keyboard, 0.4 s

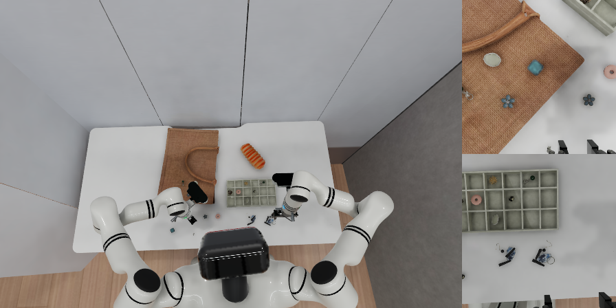R 208 1122 153, 1 99 -11, 100 0 4, 59. L -177 1236 170, 1 100 1, 65 0 -76, 28. Camera 1303, 0 94 35, 100 0 0

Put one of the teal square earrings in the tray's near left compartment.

L> a46 f3 s29 e6
